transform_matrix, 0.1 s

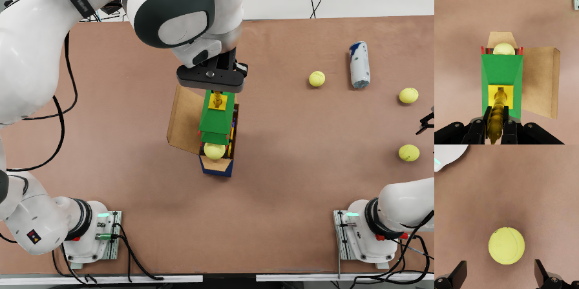R 267 -767 102, -29 24 -93, 93 31 -21, 88. L 272 26 498, 0 0 -100, 16 99 0, 19. Camera -81 21 1039, 35 1 -94, 0 -100 -1
right matrix: -0.235 0.928 -0.288 0.267 0.921 0.307 0.239 -0.767 0.311 -0.209 -0.927 0.102; gripper: 0.088
left matrix: -0.988 0.156 0.004 0.272 0.156 0.988 0.003 0.026 -0.003 0.004 -1.000 0.498; gripper: 0.019

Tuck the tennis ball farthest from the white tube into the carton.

right matrix: -0.234 0.931 -0.281 0.269 0.918 0.306 0.252 -0.768 0.321 -0.199 -0.926 0.099; gripper: 0.089
left matrix: -0.988 0.156 0.003 0.272 0.156 0.988 0.004 0.026 -0.002 0.004 -1.000 0.498; gripper: 0.000
